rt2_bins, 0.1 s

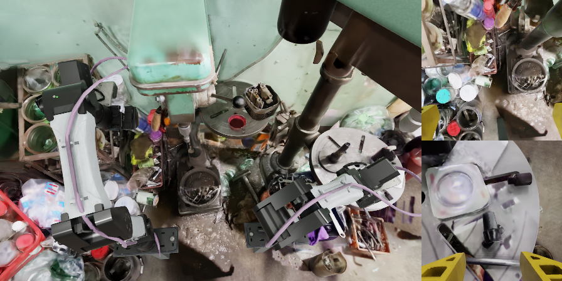R 97 -504 503, 16 -63 -76, -97 -26 1, 45. L 281 268 691, 46 -1 -89, 1 -100 2, 94. Camera -138 14 1245, 52 -3 -85, -6 -100 0

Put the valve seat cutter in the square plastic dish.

0 128 128 128 128 128 128 133 128 128 128 128 128 128 0
